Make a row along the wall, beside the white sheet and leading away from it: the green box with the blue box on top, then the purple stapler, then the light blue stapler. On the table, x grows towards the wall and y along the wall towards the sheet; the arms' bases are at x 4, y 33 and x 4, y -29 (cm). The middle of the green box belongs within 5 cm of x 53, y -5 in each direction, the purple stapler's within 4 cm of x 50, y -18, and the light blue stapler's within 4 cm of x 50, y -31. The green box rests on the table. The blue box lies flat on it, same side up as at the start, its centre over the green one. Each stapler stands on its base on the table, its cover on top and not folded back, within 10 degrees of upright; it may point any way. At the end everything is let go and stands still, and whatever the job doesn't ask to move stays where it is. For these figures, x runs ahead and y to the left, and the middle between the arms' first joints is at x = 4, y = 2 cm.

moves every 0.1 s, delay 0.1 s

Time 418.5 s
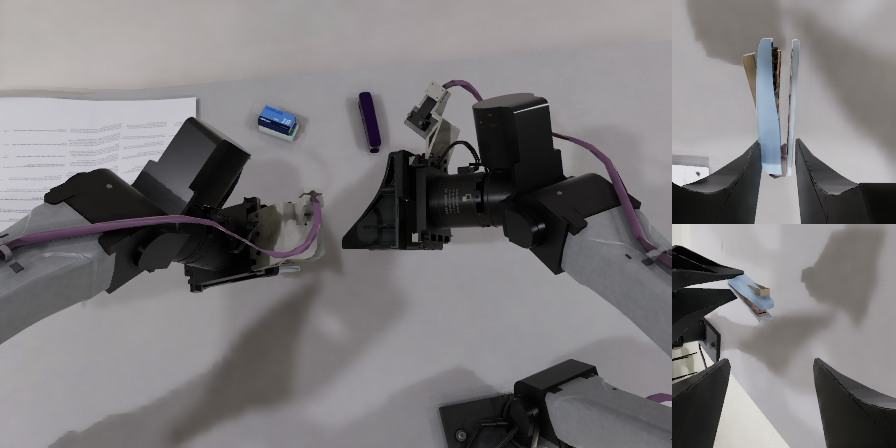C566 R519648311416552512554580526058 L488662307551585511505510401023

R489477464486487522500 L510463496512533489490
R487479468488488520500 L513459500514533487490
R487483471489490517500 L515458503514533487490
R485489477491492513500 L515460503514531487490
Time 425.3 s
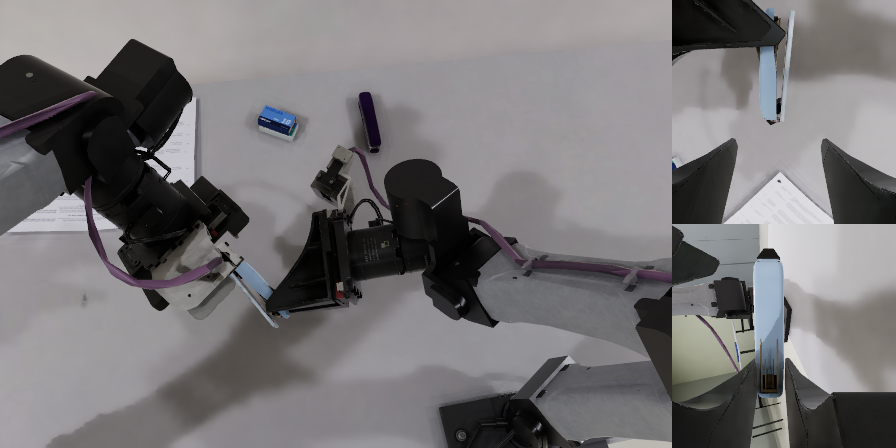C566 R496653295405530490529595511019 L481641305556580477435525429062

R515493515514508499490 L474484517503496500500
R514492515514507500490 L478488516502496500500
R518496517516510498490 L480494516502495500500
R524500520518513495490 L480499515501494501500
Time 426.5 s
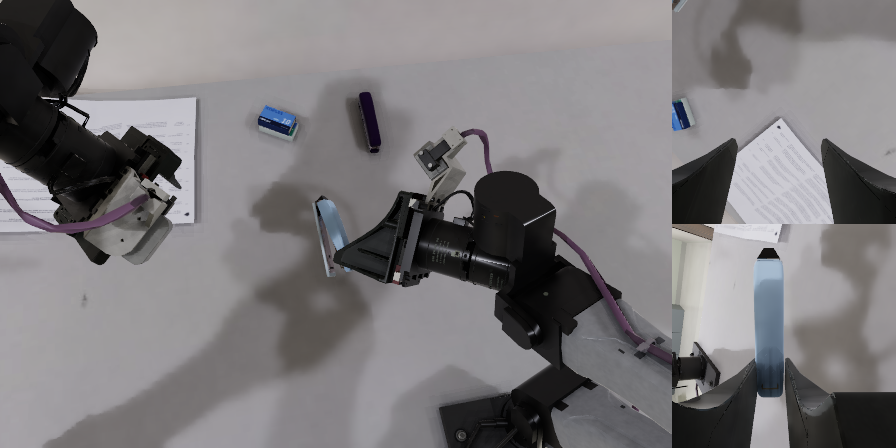C566 R519652314421538548557574536019 L468635312559580487444528422062

R537505531520518488490 L497505502
R539506533519517486490 L497505502
R539507535518515484490 L497505502
R539508534517513483490 L498504502
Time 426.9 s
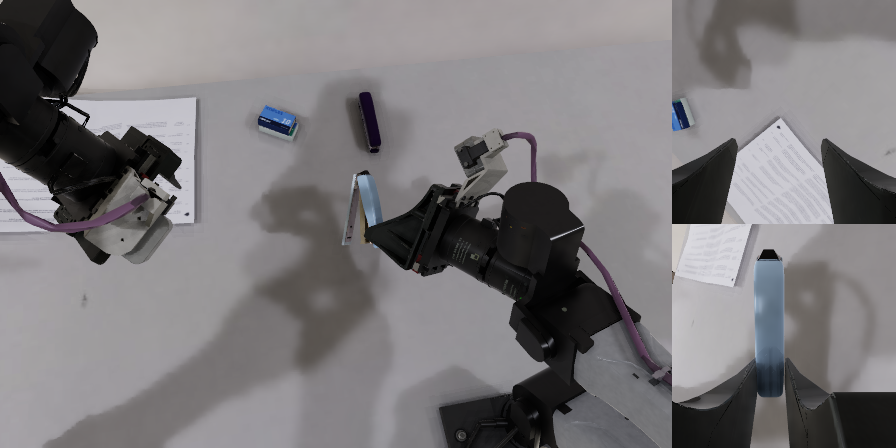C566 R529654322434537565570562536019 L468636313559580486444528422062

R531506528514509485490 L498503502
R531509526511509484490 L498501501
R533510528511509484490 L498501501
R530507526511508485490 L498501501
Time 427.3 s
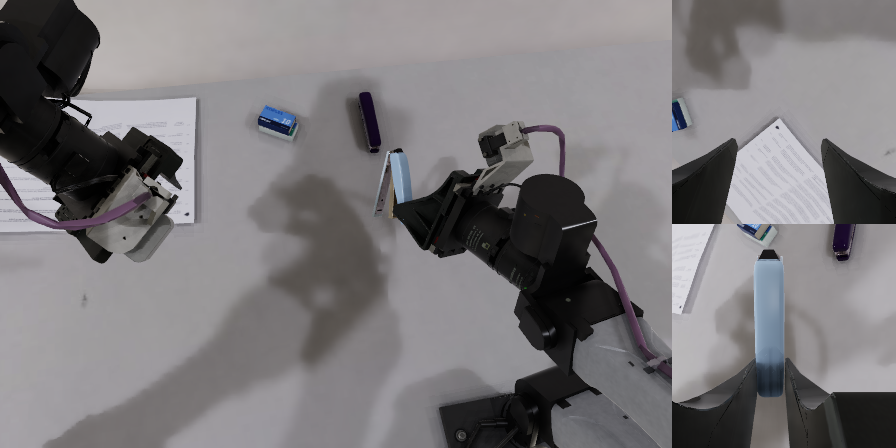C566 R539656333448537577582545534019 L468636313559580486444527422062

R532508526511508484490 L498501501
R533509527511508483490 L498501501
R531509524509508485490 L498501501
R532511523508509484490
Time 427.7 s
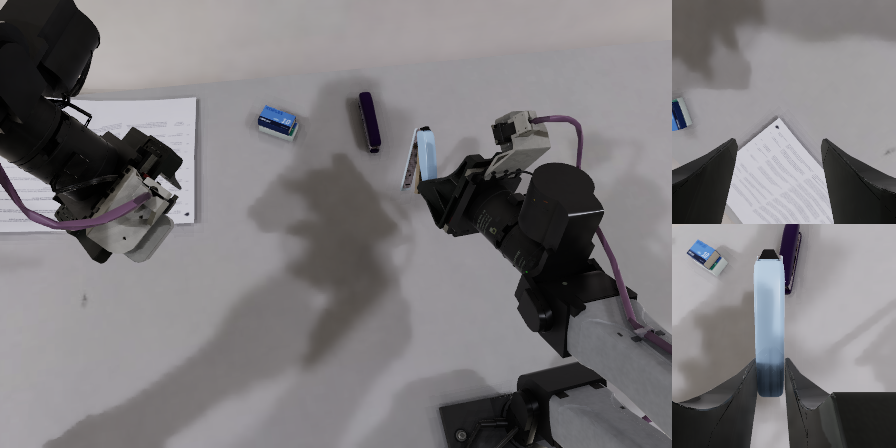C566 R547658341458536584590532531019 L468636313558580486444527422062

R535510526509509484490
R531509522508508485490
R531511521507508485490
R532509524508509484490
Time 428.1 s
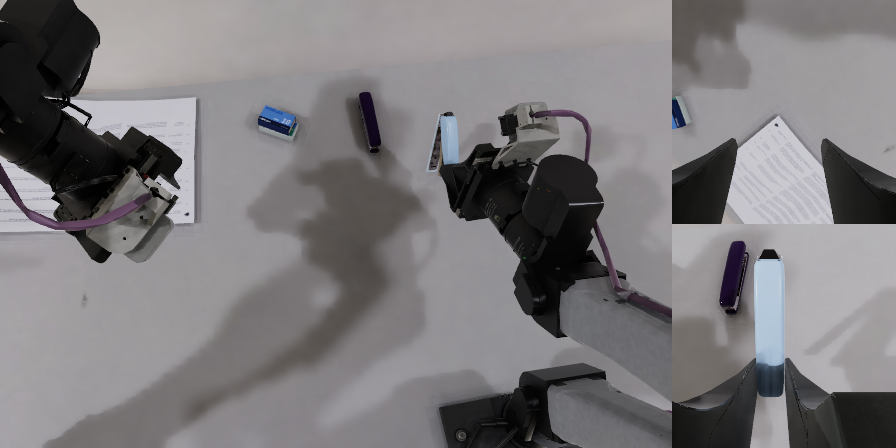C566 R556661350471531591596515525019 L468636313558581486444527422062

R530511524503509485490
R526511523499507486490
R517501526495505489490
R510497528492503491490
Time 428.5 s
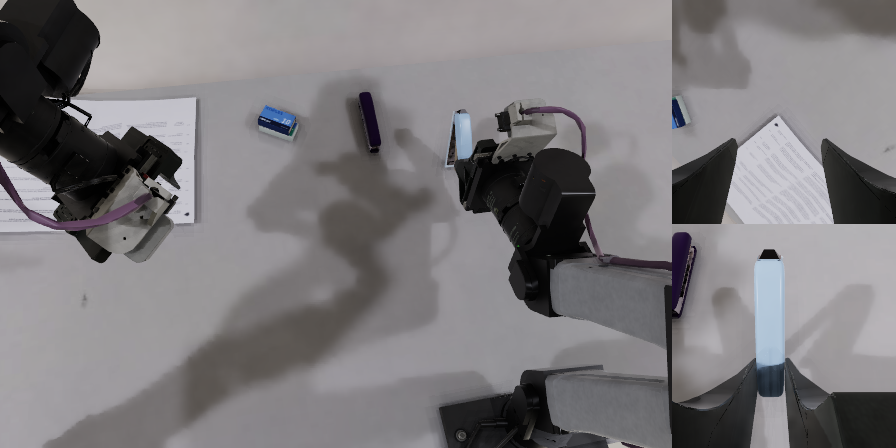C566 R562668355480540590598506519019 L468636313558581486444527422062

R505496528489502493490
R503498528487501493490
R501499528486501494490
R500499529487500494490
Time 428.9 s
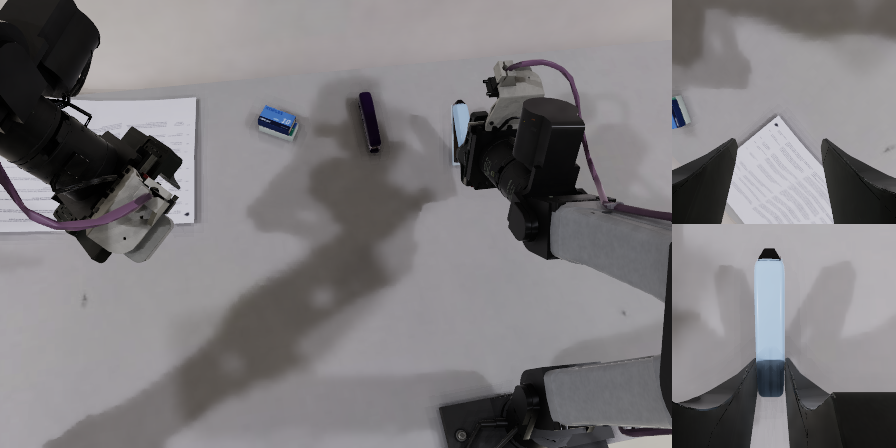C566 R563671361485559579599503517019 L468636313558581486444527422062

R499499528487500495490
R498499526488499496490
R498497521494499497490
R498498518496499497490
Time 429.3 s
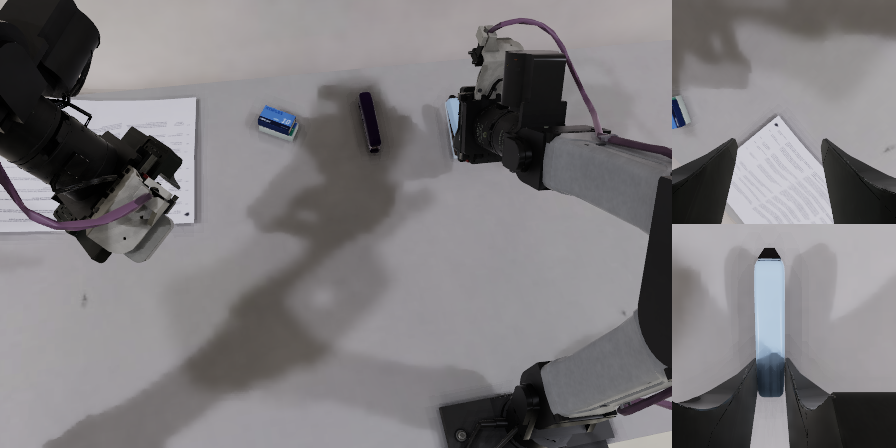C566 R563673367487573567599502516019 L468636313558581486444527422062

R498501514495499497490
R499502513495499497490
R499502511496499498490
R499502510497499498490
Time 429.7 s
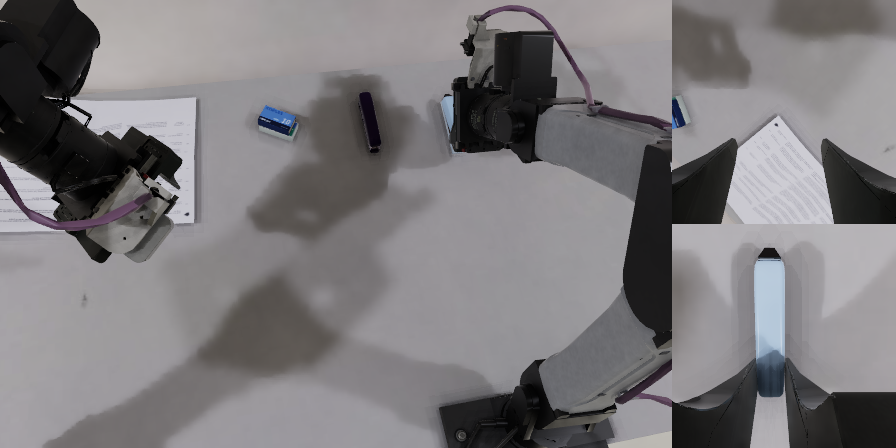C566 R562676369489579560599502516019 L468636313558581486444527422062

R499503510498499498490
R500503508
R500505505498499498490
R500506503497499498490
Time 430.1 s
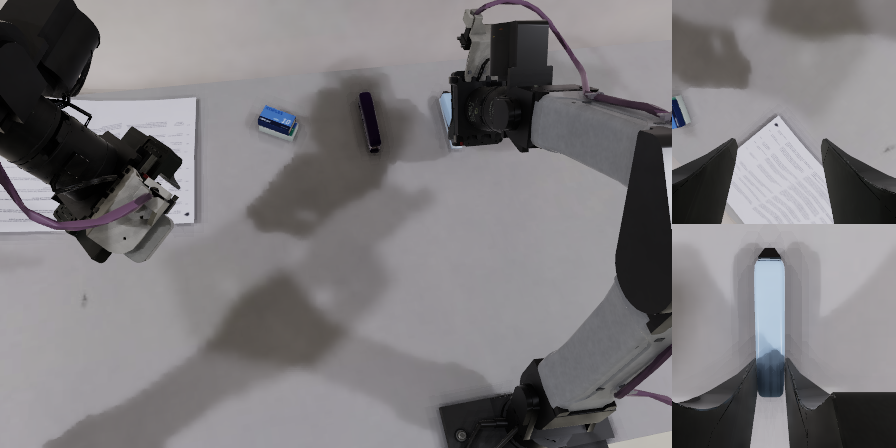C566 R562676371489580559599502516019 L468636313558581486444527422062

R500506502498499498490
R500506501
R500506500
R500506500
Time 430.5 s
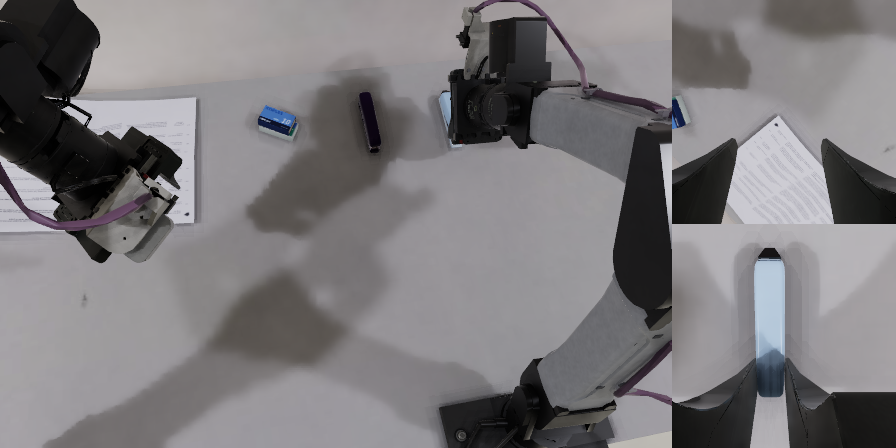C566 R562676371489580559599501516019 L468636313558581486444527422062

R500506500
R500506500
R501506499
R501506499
R501506499
R501506499498500499540
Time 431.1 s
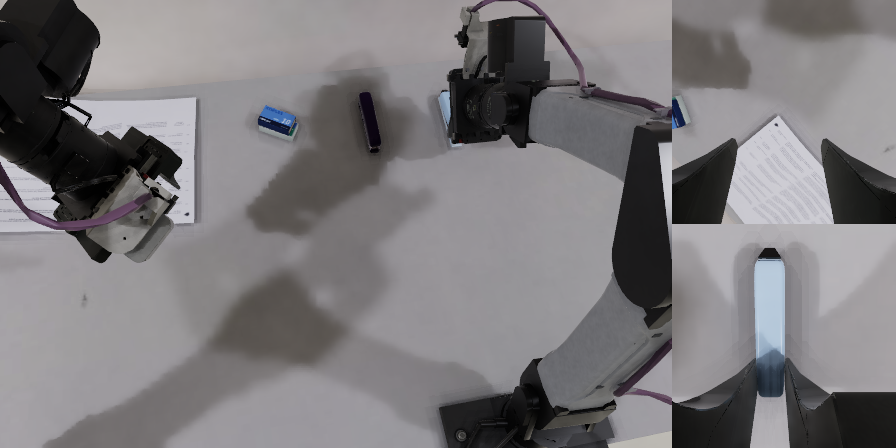C566 R562676372490580559599501517022 L468636313558581486444527422062

R501505499498500499540
R501503499499500500535
R501497501500500500506
R501495500
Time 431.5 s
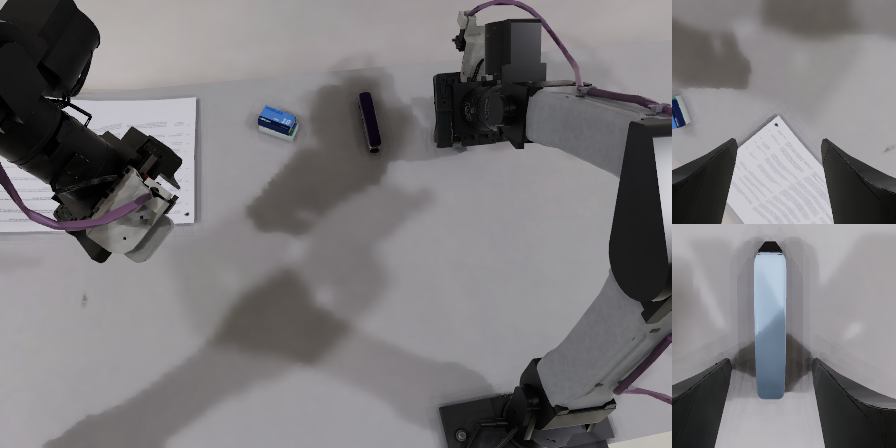C566 R562678371490582557599501517062 L468636313558581486444527422062

R501493500
R501486498
R502479497
R502467495
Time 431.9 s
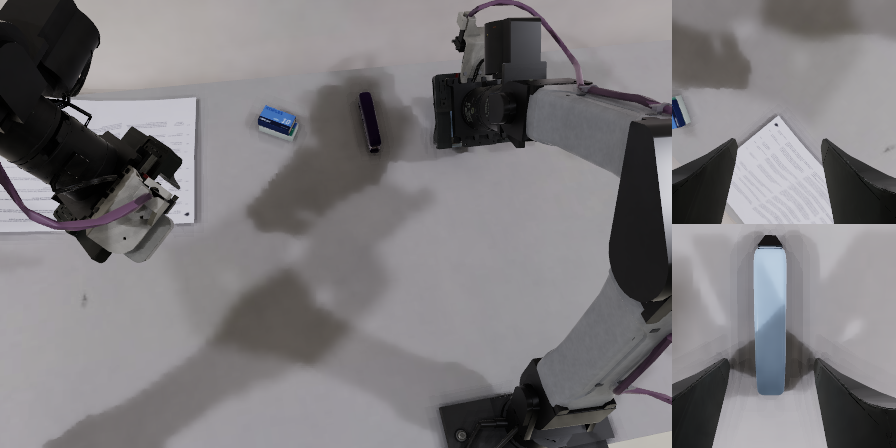C566 R562678369491584553599501517062 L468636313558581486444527422062

R502454494504500501500
R502441494508500501500
R503434493510500501500
R504436484509500501500
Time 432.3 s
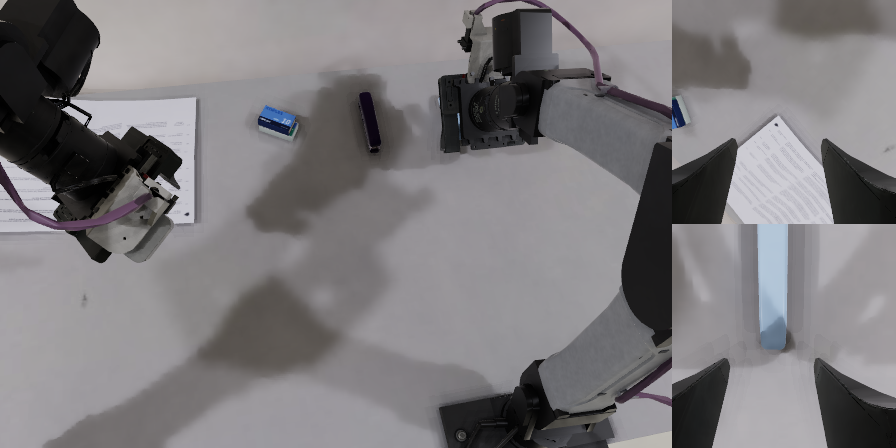C566 R563668363491585551599501517062 L468636313558581486444527422062

R505441477508500501500
R504453479508500501500
R504466485508500501500
R504479486505500501500
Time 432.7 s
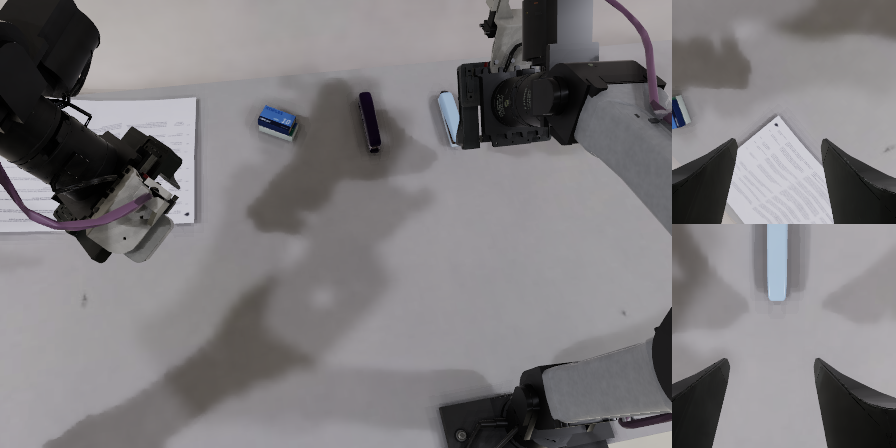C566 R564654357490582556599500517062 L468636313558581486444527422062

R504488485
R503489486
R503489489
R503488489
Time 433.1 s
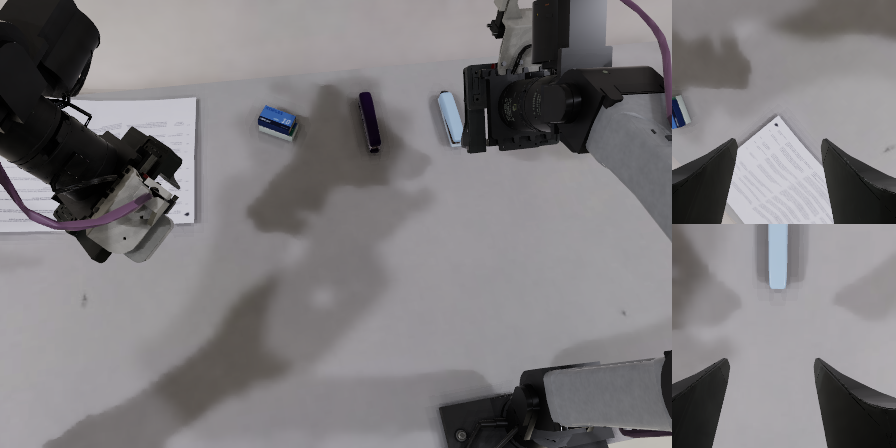C566 R564652353490582556599500517062 L468636313558581486444527422062

R503489488
R503489488
R503490491
R503491493
